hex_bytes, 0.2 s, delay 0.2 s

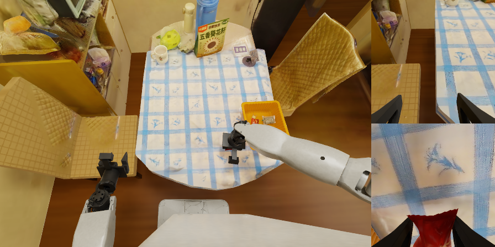R 219 877 258, 0 100 0, -99 0 14, 42. L -284 771 188, 0 47 89, 100 0 0, 61. Base. Head 0 66. Camera 959, 0 92 40, 100 0 0

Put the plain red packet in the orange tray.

6CB77B7907EC7FD9AD8EB800800800800800800527800800800800800
